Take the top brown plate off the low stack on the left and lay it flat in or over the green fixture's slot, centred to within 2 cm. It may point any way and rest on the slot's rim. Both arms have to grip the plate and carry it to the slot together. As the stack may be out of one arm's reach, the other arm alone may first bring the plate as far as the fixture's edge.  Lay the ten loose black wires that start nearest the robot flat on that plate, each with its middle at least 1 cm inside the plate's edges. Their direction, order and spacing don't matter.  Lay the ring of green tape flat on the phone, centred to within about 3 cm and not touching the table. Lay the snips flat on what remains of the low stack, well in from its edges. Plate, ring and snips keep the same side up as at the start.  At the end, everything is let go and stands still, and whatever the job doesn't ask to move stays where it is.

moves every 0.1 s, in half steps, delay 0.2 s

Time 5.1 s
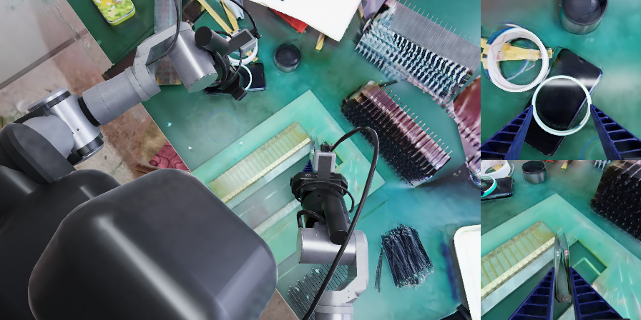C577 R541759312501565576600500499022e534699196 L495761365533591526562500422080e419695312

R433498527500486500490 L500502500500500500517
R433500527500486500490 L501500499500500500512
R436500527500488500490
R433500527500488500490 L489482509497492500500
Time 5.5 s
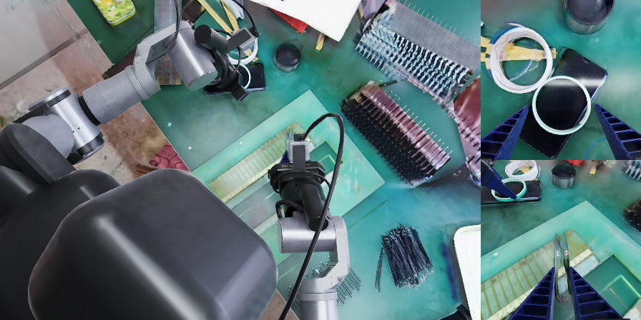C577 R527759318493564576600500509022e531700201 L494762365533591527562500422095e419695313

R434498529500486500490 L475460518496484502500
R433498527500486500490e502496535 L461456532494476503500
R436500527500488500490e504496537 L456466535492470503500
R433500527501486499490 L449482540493468504500
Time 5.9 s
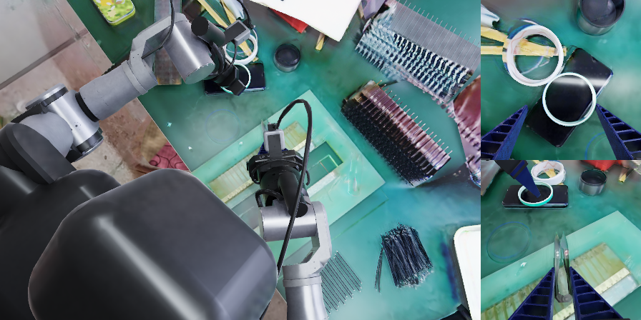C577 R513759323486564575598500518022e528701207 L490757368530592526569499428096e418694314

R433498527501486499490 L447494541493468504500
R434498526500486500490 L443500540492468503500
R436500527500488500490e500490547 L443500543492466503500
R437506526500486500490e506486549 L442502541490466505500
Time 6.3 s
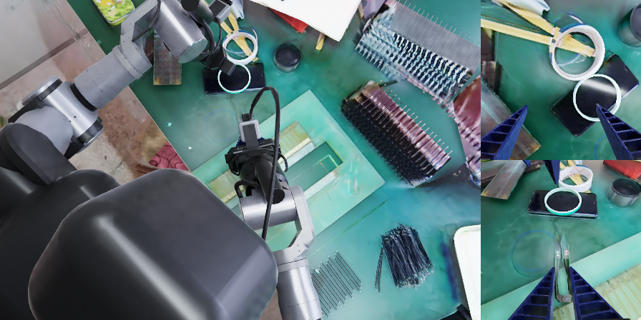C577 R500759329479564574596500527022e527700215 L480754375521594527584497445096e418692317

R437510526500482497490 L443500540492468506500
R458524518500490497490 L443504540492468506500
R473534511 L445508541492466503500
R490530502e503492517 L443512540492466503500
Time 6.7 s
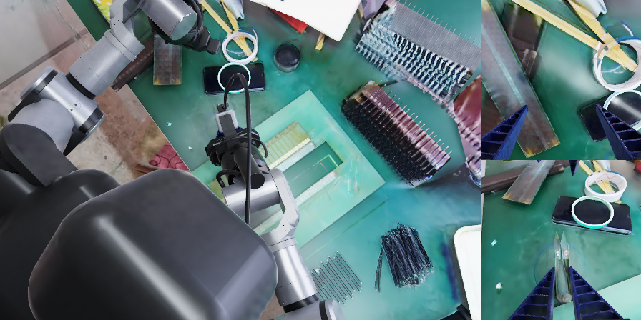C577 R487760334472564572593500536022e526698223 L468754384511596525595497468096e419689321

R494514500e516490515 L443516540490468505500
R501502501501498499523 L445520538490468505500
R499500501500498500523 L446522537493468504500
R500496500500500500515 L469516521496482502500
